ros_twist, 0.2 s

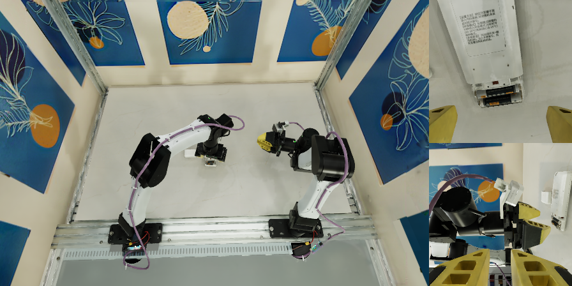R 318 -187 145, 24 97 0, -2 0 -100, 16. L 293 11 51, 3 -1 -100, -25 -97 0, 71. Camera -176 3 956, 51 -1 -86, -3 -100 -1

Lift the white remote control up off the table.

right_twist: {linear: {x: 0.000, y: 0.000, z: 0.000}, angular: {x: 0.00, y: 0.00, z: 0.00}}
right_gripper: {position: 0.016}
left_twist: {linear: {x: 0.114, y: -0.019, z: -0.023}, angular: {x: -0.02, y: 0.02, z: 0.27}}
left_gripper: {position: 0.072}
